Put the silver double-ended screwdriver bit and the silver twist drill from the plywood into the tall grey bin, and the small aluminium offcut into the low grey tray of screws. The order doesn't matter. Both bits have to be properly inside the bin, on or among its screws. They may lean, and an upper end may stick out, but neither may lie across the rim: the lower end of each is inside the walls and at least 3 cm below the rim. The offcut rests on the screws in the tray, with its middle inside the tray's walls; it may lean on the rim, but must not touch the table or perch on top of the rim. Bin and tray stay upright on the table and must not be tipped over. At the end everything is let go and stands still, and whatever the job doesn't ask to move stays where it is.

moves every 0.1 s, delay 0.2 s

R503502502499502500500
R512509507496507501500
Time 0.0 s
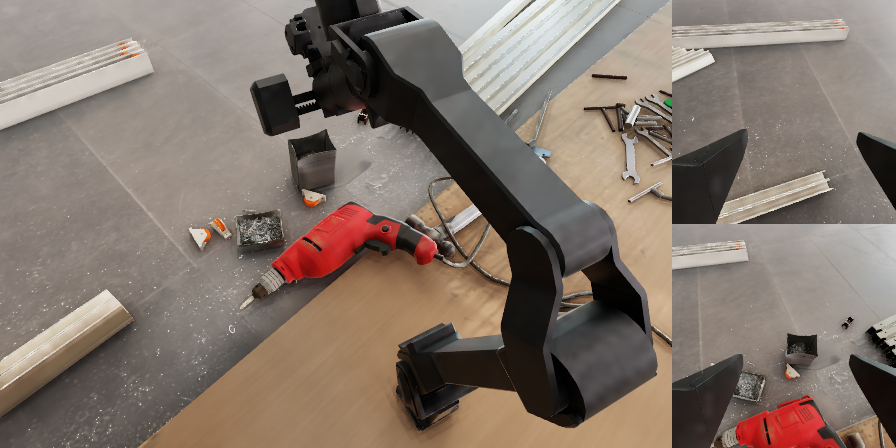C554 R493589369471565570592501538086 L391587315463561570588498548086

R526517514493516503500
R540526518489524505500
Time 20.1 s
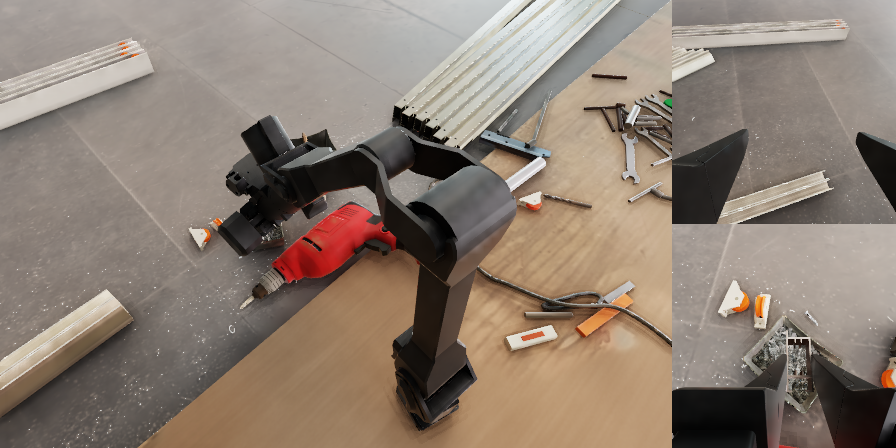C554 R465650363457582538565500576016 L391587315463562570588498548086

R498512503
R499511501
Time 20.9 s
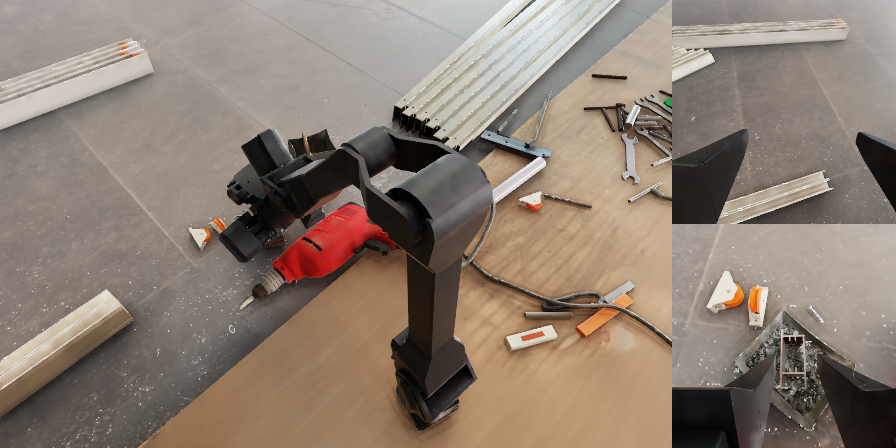C554 R465656364457582538566500575031 L391587315463562570588498548086

R503485500500502500500
R509476500499506501506
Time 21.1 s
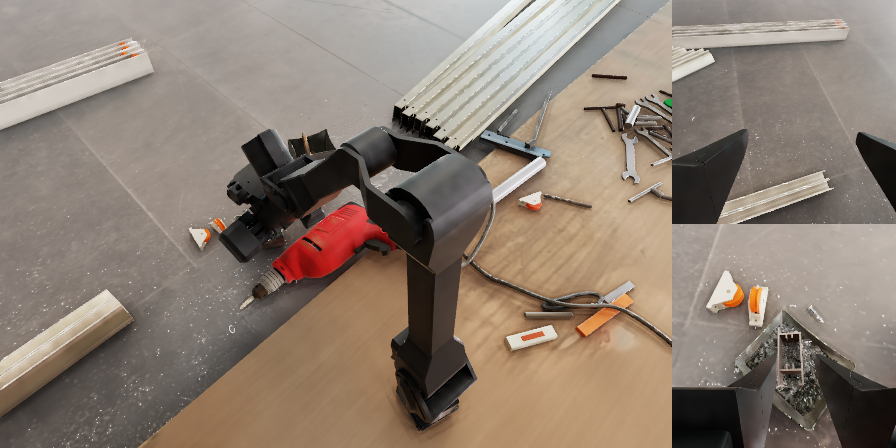C554 R465655364457582538566500575031 L391587315463562570588498548086

R516470501498509502507
R520466501497512503510
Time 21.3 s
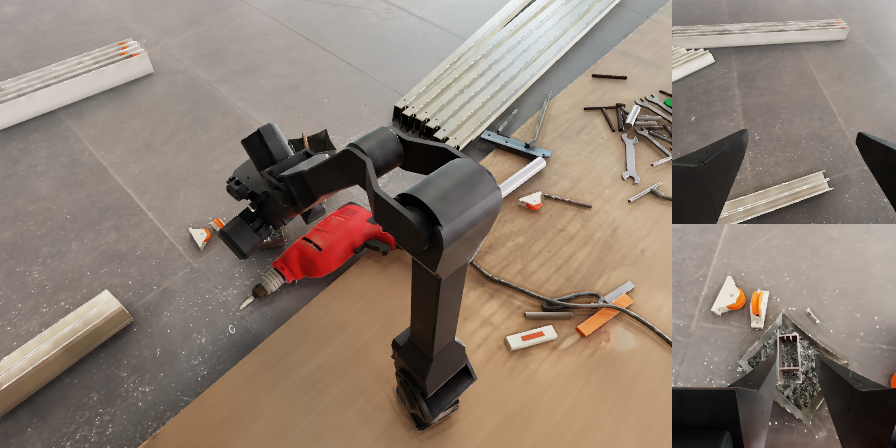C554 R466651364457582539568500574034 L391587315463562570588498548086

R522466500496513503506
R518471500497511502507
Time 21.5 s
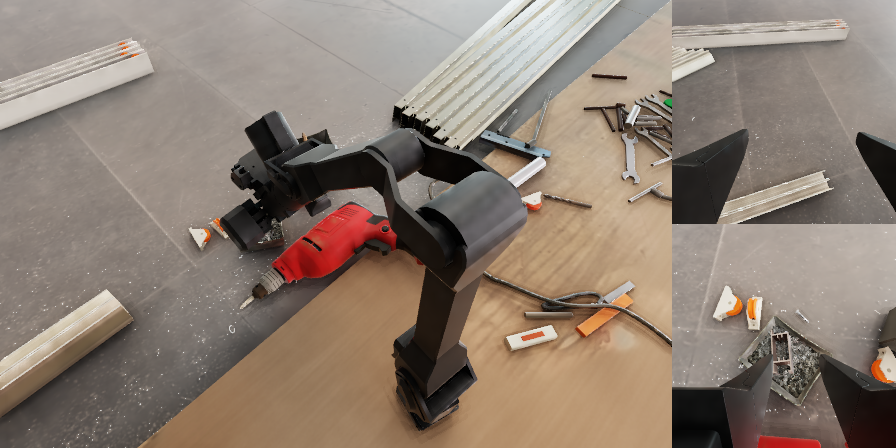C554 R470644364459582541574503568040 L391587315463562570588498548086

R515476501498509501500
R508488500499505501500
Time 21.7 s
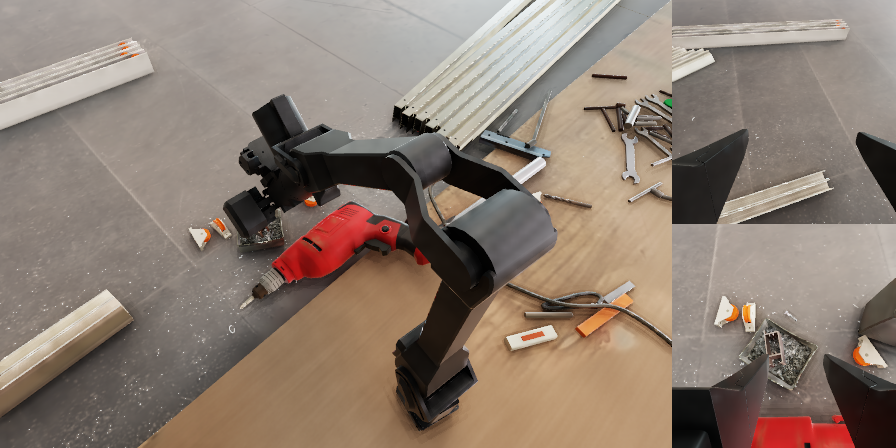C554 R474638364461582542579506561045 L391587315463562570588498548086

R502496500
hold
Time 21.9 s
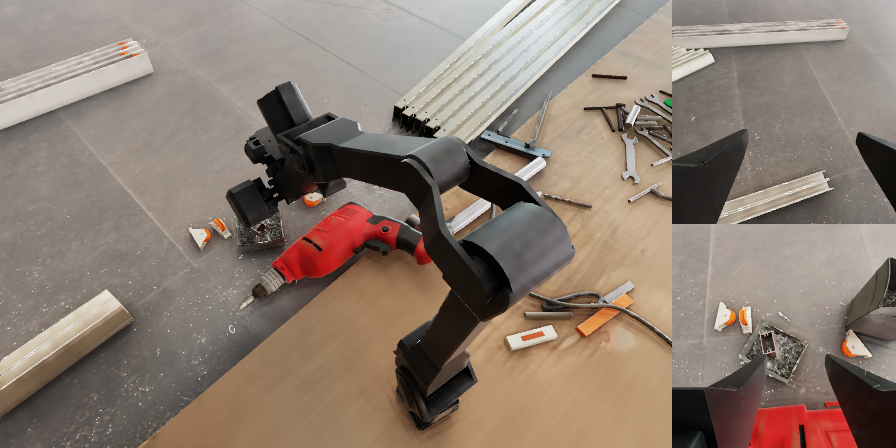C554 R476635364463582543582506557047 L391587315463562570588498548086

hold
hold
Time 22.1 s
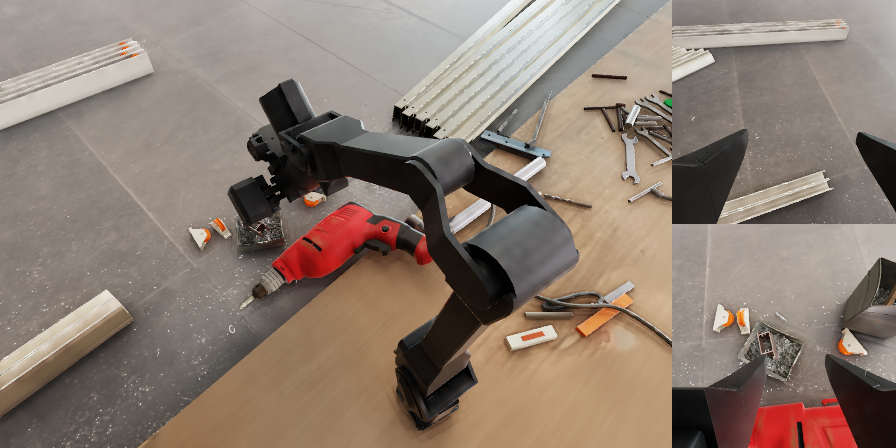C554 R476635364463582543582506557047 L391587315463562570588498548086

R502499503499501500500
R509499512498507500500
R519499524495514501500
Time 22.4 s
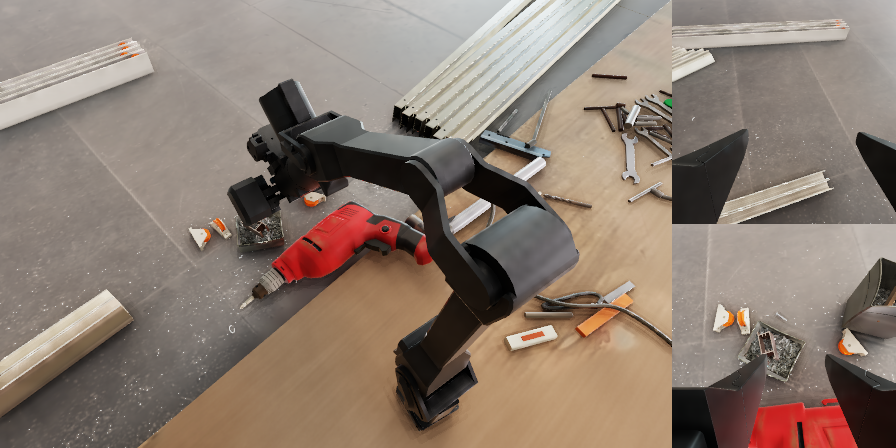C554 R476635365463582543582507557047 L391587315463562570588498548086

R530499535493522502500
R543499544491529503500
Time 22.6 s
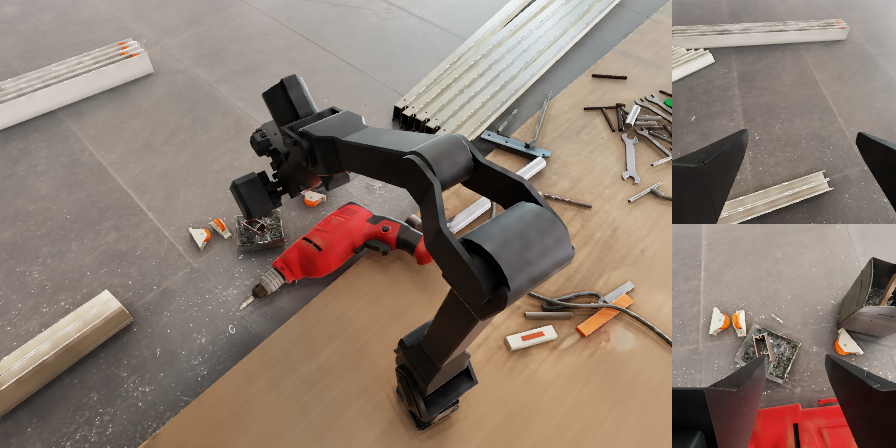C554 R479635369466583544586509549047 L391587315463562570588498548086

R555500549489534504500
R569501551488539505500
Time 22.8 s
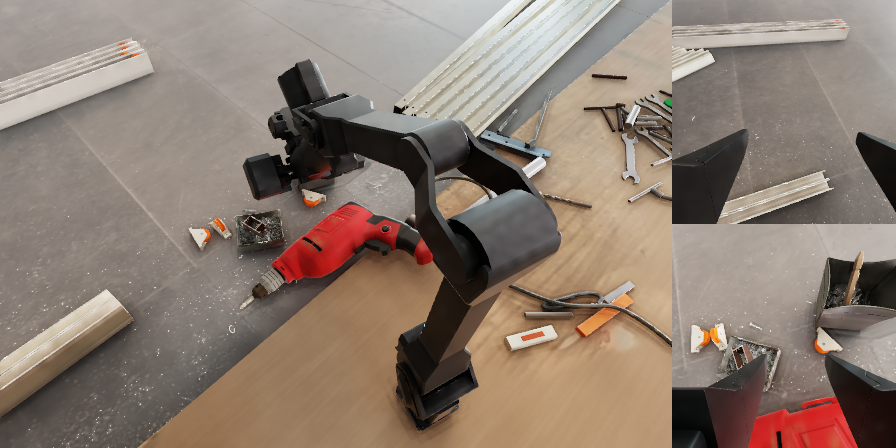C554 R487635378473585545594513531047 L391587315463562570588498548086

R581502549488543506500
R593504544488547506500
